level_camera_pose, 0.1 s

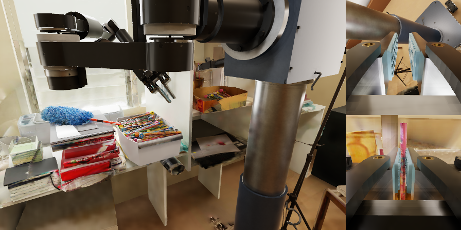R 172 135 1319, -37 22 90, 92 -2 38, 5. L -11 173 698, 60 72 -35, -76 65 3, 13. Camera 517, 0 33 95, 100 0 0
R543534580463522590592498538005 L497543425560572465424565503013

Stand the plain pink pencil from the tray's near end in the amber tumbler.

R543535580463522590592498538024
